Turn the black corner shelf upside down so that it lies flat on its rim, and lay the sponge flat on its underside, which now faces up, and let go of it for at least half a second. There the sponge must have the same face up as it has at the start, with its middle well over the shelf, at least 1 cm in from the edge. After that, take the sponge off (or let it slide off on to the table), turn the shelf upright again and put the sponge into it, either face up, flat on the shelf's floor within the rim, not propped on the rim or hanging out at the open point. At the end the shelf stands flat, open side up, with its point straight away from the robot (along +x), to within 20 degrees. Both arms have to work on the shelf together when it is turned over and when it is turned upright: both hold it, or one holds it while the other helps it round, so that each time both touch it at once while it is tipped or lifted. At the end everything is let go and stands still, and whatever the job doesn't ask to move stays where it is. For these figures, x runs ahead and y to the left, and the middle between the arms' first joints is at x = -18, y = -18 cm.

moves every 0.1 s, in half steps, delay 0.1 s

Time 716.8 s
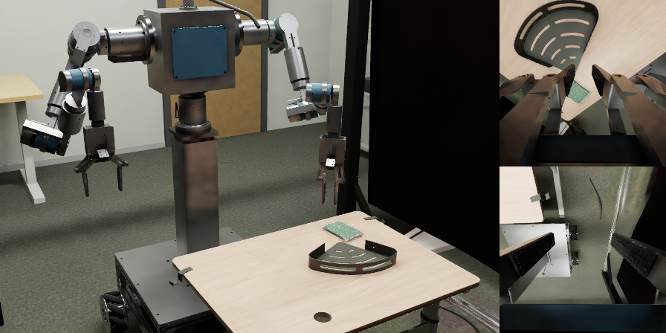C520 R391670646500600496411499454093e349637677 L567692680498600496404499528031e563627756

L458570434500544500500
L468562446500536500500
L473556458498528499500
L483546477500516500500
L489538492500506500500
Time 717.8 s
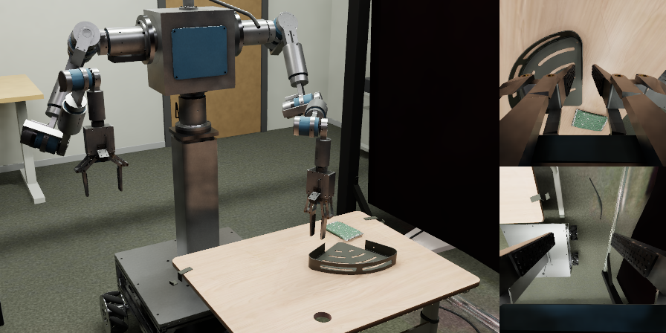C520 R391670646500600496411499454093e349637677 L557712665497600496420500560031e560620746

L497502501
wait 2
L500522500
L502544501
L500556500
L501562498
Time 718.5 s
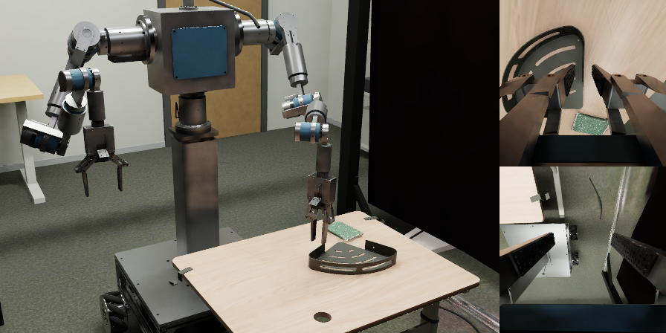C520 R391670646500600496411499454093e349637677 L558719665498600496420500560031e559619745

L503550499
L500538500
L500520500
L499504497e506492497
Le508494498
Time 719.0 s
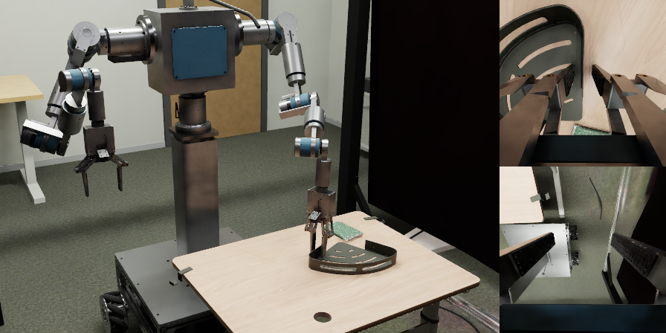C520 R391670646500600496411499454093e349637677 L558729665497600497420500560031e556619743

hold
hold
R500500500500500500460 L500500500500500500470
R500500500500500500460 L500500500500500500470
R500500500500500500466 L500500500500500500483
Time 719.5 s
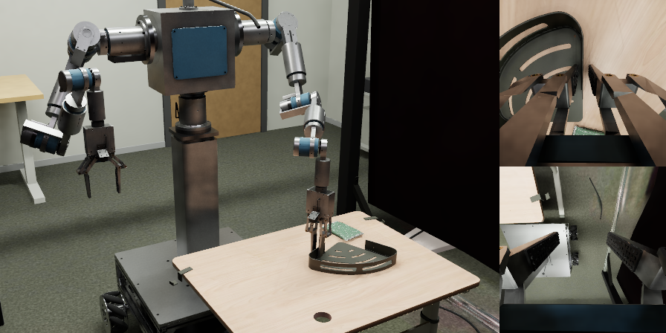C520 R391670646500600496411499454082e349637677 L557729665497600496421500561018e557618743

R500500500500500500486
hold
hold
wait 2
L501476498
L499452497501498503499
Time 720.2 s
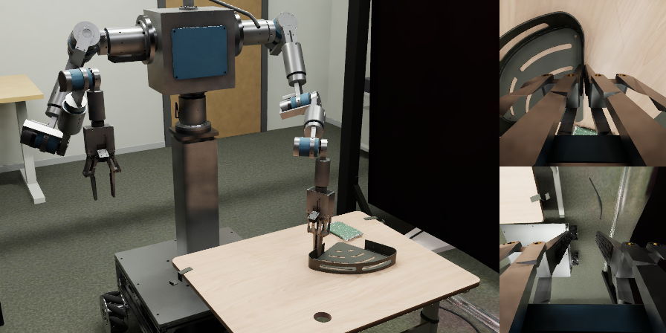C520 R391670646500600496411499454046e349638677 L557728665497600496420500560002e558618743

R526500498498498495500 L497428485497486514499
R554498497495496488500e505500496 L492412468494474524499
R584498495492494482500e513502498 L489414458496466529499
R608498494492492477500 L485420451493462535499
R622496493491492475500 L485420447492462536499
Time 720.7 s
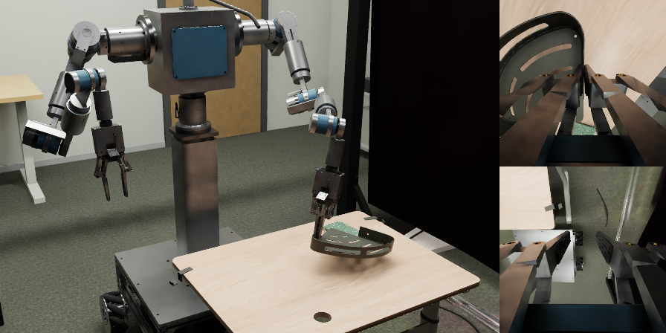C520 R401670645508599493412504452046e351638677 L555710658483598492412488546002e563615743

R629496492490492472500 L486424450494460537499
R628496494490492472500 L484426449493460535499
R628496494489492474500 L486428450493462535499
R628496494489492474500 L486434450492462536499
R630498495490492472500 L486438450492460536499
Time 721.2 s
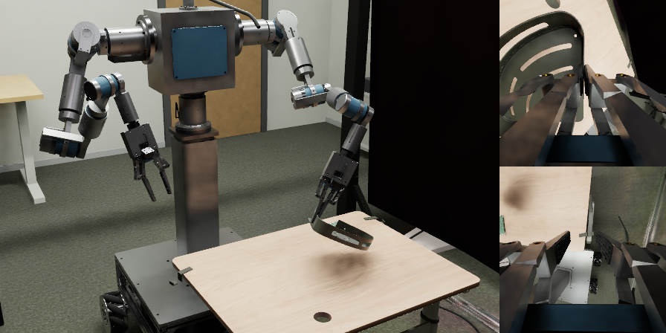C520 R439668642537592484420522444046e362642684 L551689644455584472411455509002e567612743

R630496495490492472500 L484444449492460536499
R627496496491492475500e523510526 L485454451493460535499
R628496494490492472500 L487462452495460536499e487534525
R628496494490492472500 L485468451494462537499e481536526
R624496494491492475500 L487470452493464535499
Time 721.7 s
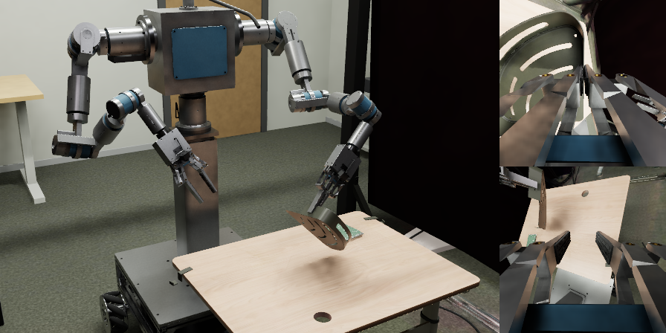C520 R474667640560577479433535435046e369645692 L547675630445564447434427482002e564619748

R621496494491492475500 L487472457494464533499
R603496494492494477500 L489476465495468527499
R588496497493496480500 L489478469495474522499
R567496497494496486500 L490484476497482519499e483520518
R550498500497496489500 L493486483498486512499e495516518
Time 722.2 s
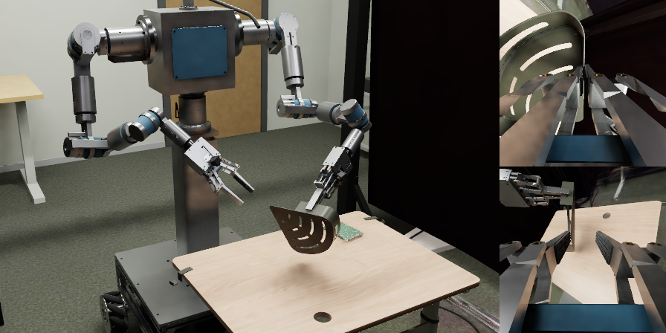C520 R500667638575562477444542429046e376646697 L545669620449547429461413470002e554627753

R525500500 L498494492497492505499
R506498501
hold
hold
hold
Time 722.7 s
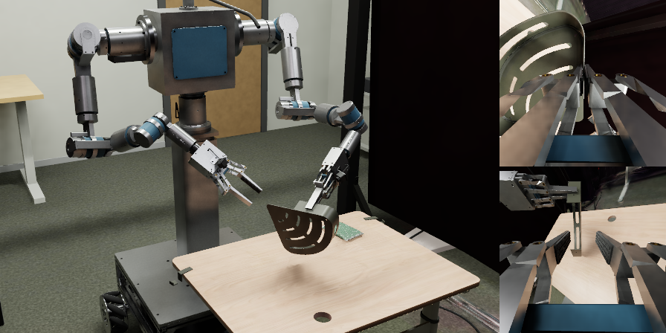C520 R507667638578559478447544427046e378646698 L544667618451543424468410469002e553630756

R516512495
R534524491502498501500
R545530492502496501500
R550532491502496501500
R543526491502496501500
R533518493
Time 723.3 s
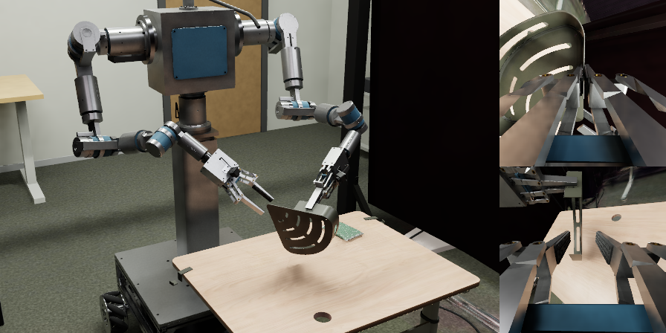C520 R517674636578559481449544426047e384644695 L544667618451543424468410469002e553630756

R517510498
R504500500
hold
hold
R502500501500500500460
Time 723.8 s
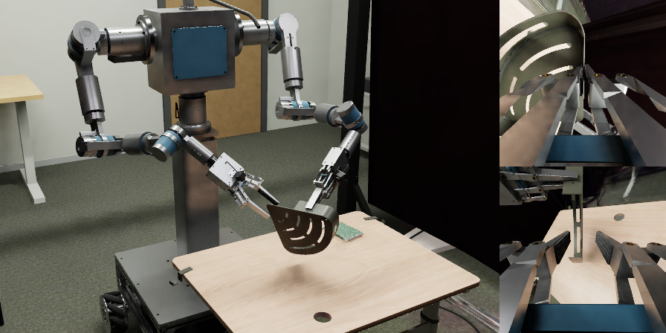C520 R520676636578560482449544426046e387643694 L544667618451543424468410469002e553630756

R500500500502500501460
R500500500500500500467
R500500500500500500487
hold
hold
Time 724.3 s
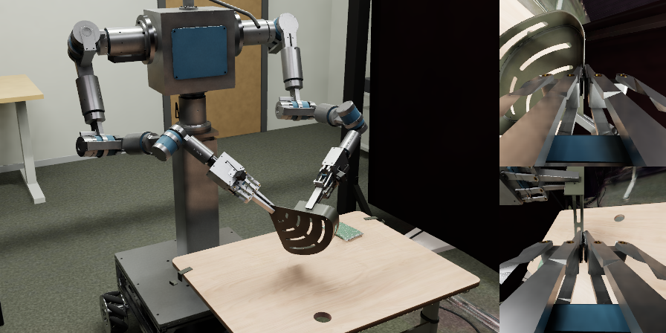C520 R520676636578560482449544426002e387643694 L544667618451543424468410470002e553631757

hold
R501502503493496501499 L503498506495498502499
R501500503486492504499 L507494513487494502499
R501498503477486506499 L510492524477486506499
R501498503467482507499 L512490533468482508499
R501500503467482507499 L509496539468480510499e460550587
R501500503467480507499 L510498537468480510499e467540582
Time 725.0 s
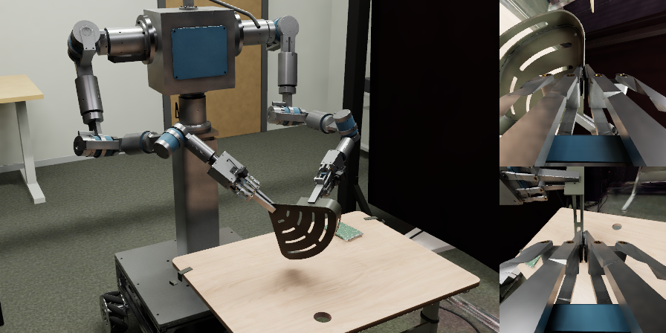C520 R521675636578559478457525413002e385644692 L547664623458524412474404486002e545639768

R499500502477486506499 L508504532478486507499
R500500500485492503499 L506502519486492504499
R500500500490496502499 L501500507492496502499
Le504502509
Le510502507
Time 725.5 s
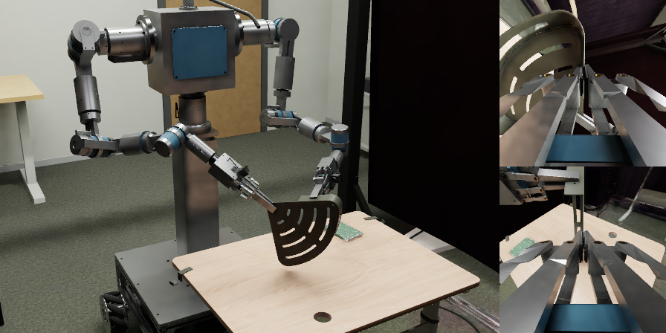C520 R521675637578558476465509407002e382644691 L548664628466508406478402499002e538644779

hold
hold
hold
L501500503500500500540
L503498504500500500540
L510498528500500500540
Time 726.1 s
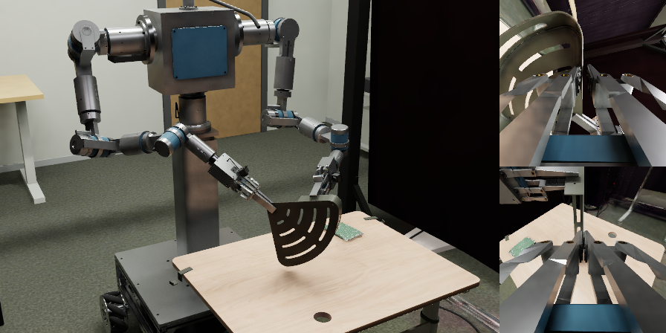C520 R520676637578558476465508407002e382644690 L548663628467507406479402500021e540645781

L518498551500500500540e517512552
R495502509490494502499 L530510580506500494540e526514578
R491506518482488504499 L541520601513500489537
R483510527469482506499 L547542602523502478521
R478510536460478508499 L551562600530502469509
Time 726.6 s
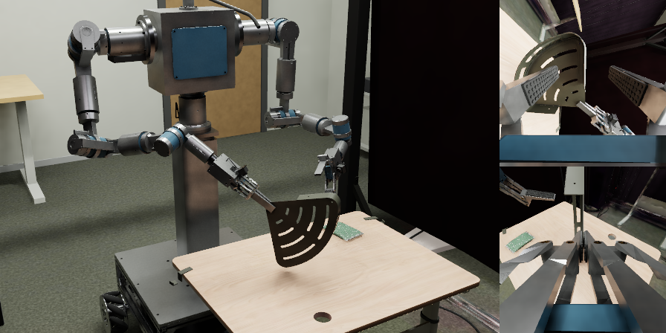C520 R519676639578557475471498404002e378645691 L556665646467515407474404493089e544647796

R474512540456476510499 L555574593538502463500
R473512542453474511499 L551584586542504459500
R473516542451474510499 L554588586543504457500e515496519
R473520542451474510499 L554584586542502459500e505498507
R473528542452474508499 L555586584542502459500
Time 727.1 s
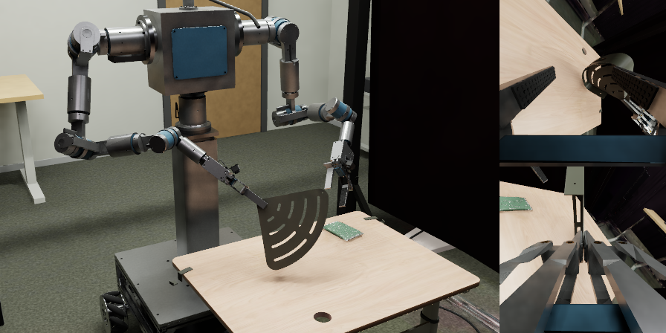C520 R513679651580552470496454411002e365646692 L571685671479558421444427462093e552646808

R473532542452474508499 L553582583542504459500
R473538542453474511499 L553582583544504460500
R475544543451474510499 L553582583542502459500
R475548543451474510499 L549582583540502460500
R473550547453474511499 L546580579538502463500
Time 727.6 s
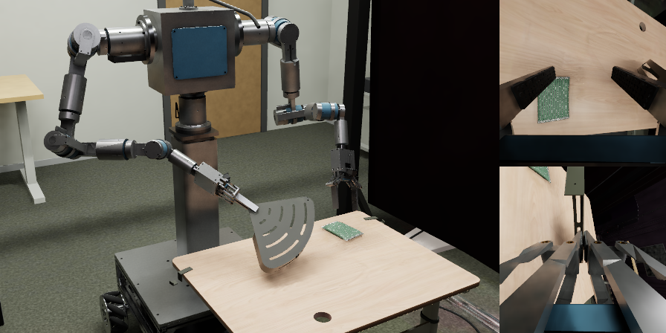C520 R507687661583545468519423439002e353646694 L584705691502585448424468443093e554646808

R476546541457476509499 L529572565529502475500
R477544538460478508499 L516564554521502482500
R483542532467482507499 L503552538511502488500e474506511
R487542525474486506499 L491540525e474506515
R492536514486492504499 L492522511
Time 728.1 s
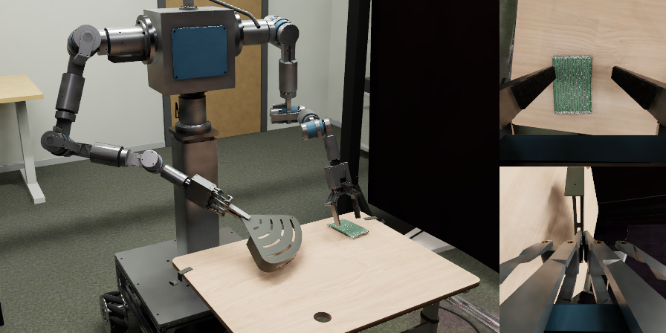C520 R500701672586540469536409482002e346646700 L590725708522593470420500440093e550647809

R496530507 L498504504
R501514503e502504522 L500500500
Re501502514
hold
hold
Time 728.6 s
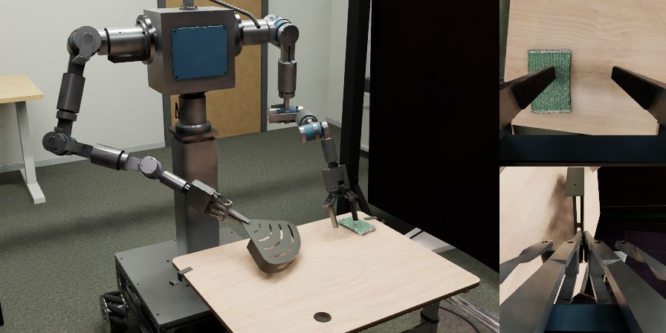C520 R500705674587539470537408488002e346647704 L589727709522593471420500440093e549647811

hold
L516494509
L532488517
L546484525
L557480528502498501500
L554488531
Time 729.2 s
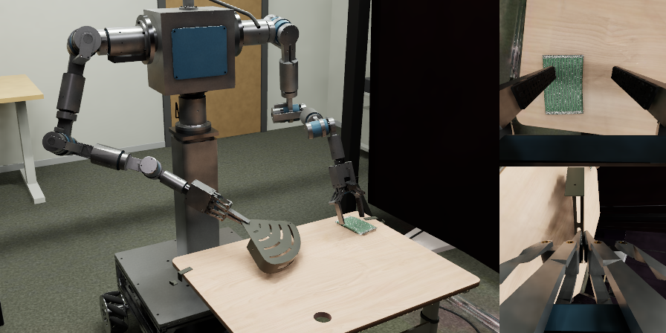C520 R500705674587539470537408488002e346647704 L595725712522593470420500441093e552646813

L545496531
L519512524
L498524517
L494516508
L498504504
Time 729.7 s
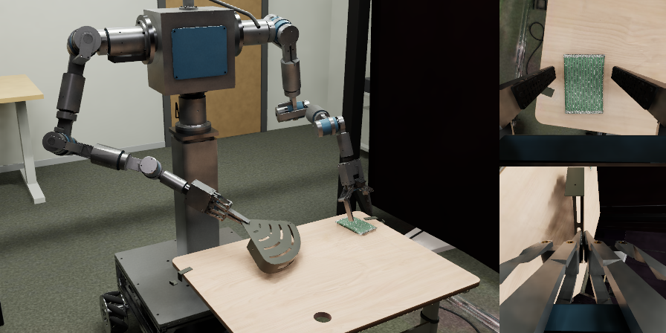C520 R500705674587539470537408488002e346647704 L604725719522593471420500439093e556644818

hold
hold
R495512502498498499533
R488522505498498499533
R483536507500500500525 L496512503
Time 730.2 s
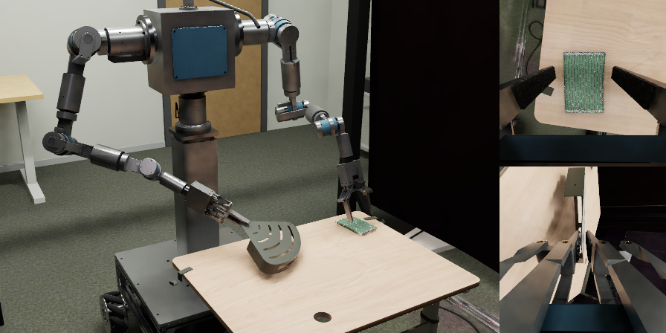C520 R499707674587539470537408488019e346647705 L604726720522593471420500439093e555644818

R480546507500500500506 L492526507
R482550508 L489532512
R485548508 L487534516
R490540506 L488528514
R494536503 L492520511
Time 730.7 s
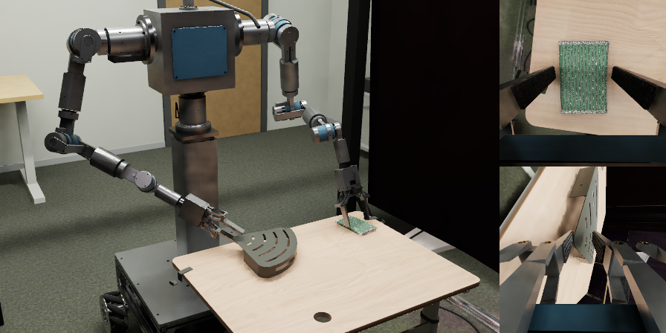C520 R494720675587539470537408487034e346648714 L602732722522593471420501440093e553644820

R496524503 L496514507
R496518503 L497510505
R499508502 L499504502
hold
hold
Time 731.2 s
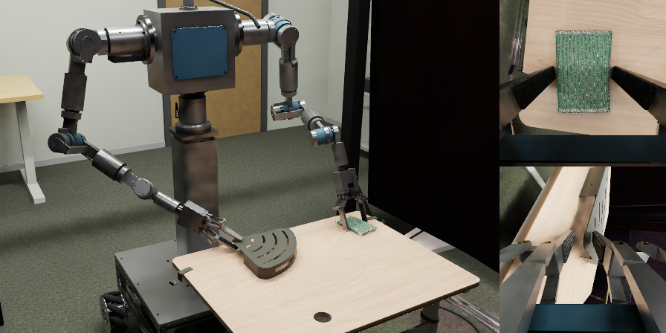C520 R493725676587540470537408487034e349648717 L600735723522593471420500440093e552645822

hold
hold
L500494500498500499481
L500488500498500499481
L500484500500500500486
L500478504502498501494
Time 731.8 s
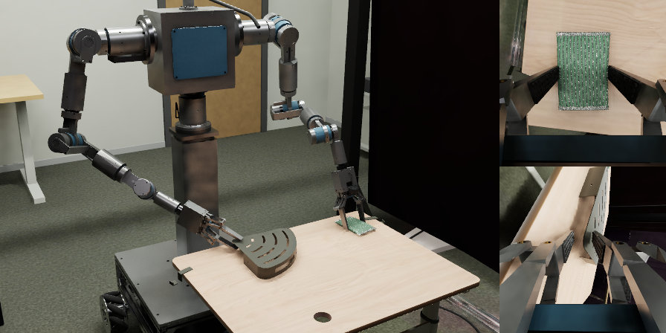C520 R493725676587540470537408487034e349648717 L599734723522593470419500441080e551645822

L495458502500500500494
L496444498500500500494
L472440480500508500504
L443436463500516500500
L419462448500524500500
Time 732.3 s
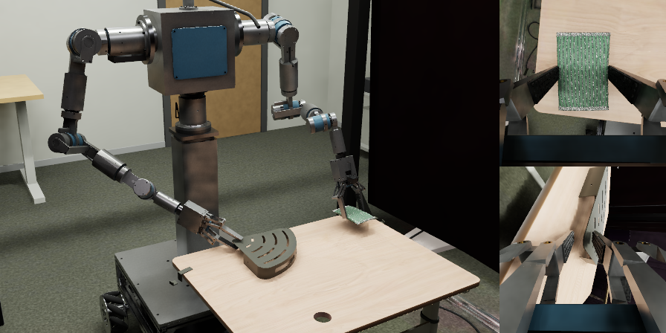C520 R493725676587540470537408487034e349648717 L595721721521593470418500443080e552645821

L407488437500530500500
L403496435500530500500
L402496434500530500500
L402498434500528500500
L403498432500528500500e480508448
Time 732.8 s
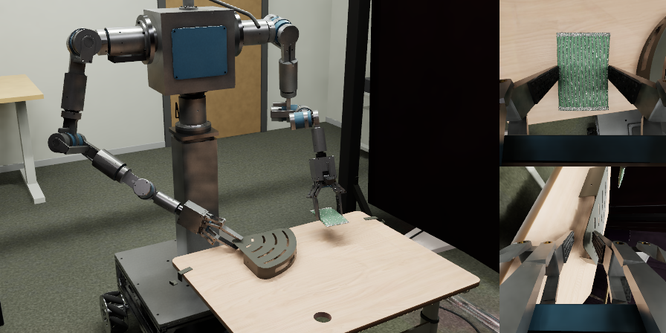C520 R493725676587540470537408487034e349648717 L570717704512593465406500467080e551647811

L403496432500530500500
L400496433499530502500
L401498435497530501500
L402496434498530499500
L409498437500526500500
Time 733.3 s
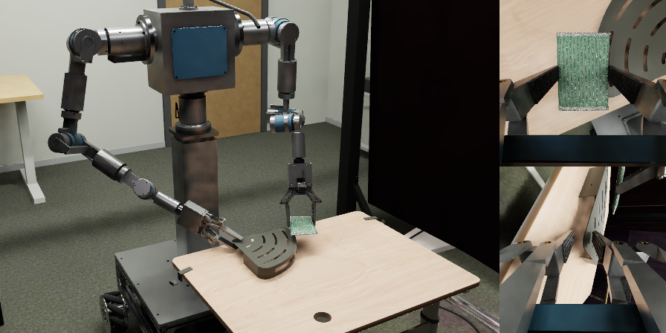C520 R493725676587540470537408487034e349648717 L546717688503593464400500492080e547648797

L417498439500524500500
L434504449500520500500
L449510455499514502500
L469516465499508502500
L488522476
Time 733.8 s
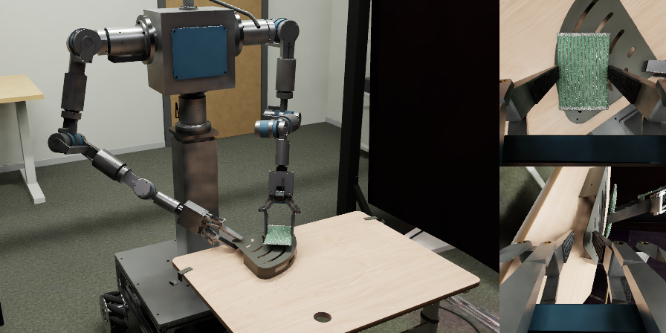C520 R493725676587540470537408487034e349648717 L525719673495593464401500513080e543646781

L495516484
L498508492
L499504497e514496494
Le515496497
hold
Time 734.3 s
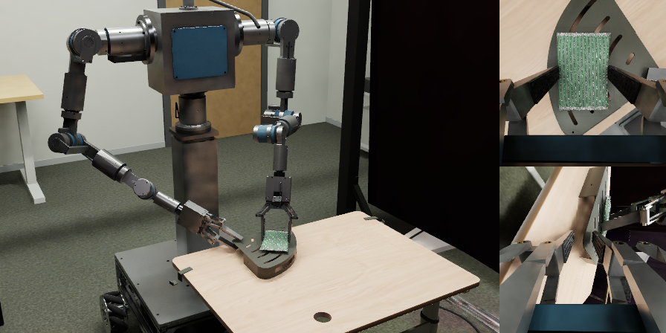C520 R493725676587540470537408487034e349648717 L523722669494593464401499514080e543645778

hold
hold
L500498500500500500515
L501496503500500500515
L502482513500500500511
